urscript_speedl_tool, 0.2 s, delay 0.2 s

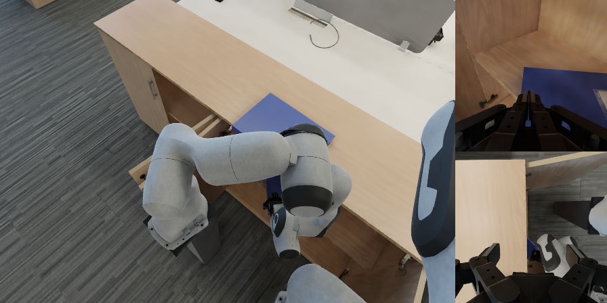R 453 558 208, 1 100 -1, -68 0 -73, 85. L 214 1137 420, 1 53 85, 100 -6 3, 1. Camera 1278, 0 87 50, 100 0 0

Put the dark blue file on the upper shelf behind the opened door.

speedl(in_tool([0.000, 0.000, 0.000, 0.00, 0.00, 0.00]), a=5) # right
rq_move(0) # right
speedl(in_tool([-0.004, 0.001, 0.004, -0.01, -0.01, 0.04]), a=5) # left
rq_move(255) # left
